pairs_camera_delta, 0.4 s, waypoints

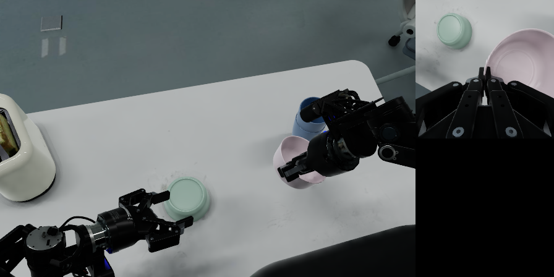R 154 64 756, -41 29 86, 80 -35 50, 4. L -55 139 769, 81 -21 55, -57 -46 68, 87. Camera 914, 0 -47 -88

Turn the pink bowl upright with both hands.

R: position x=+37 y=+51 z=+85 rotation rx=+11.0 ry=+5.0 rz=-21.4 grip=-4 | L: position x=-35 y=+9 z=+80 rotation rx=-0.7 ry=-18.1 rz=+22.8 grip=+1
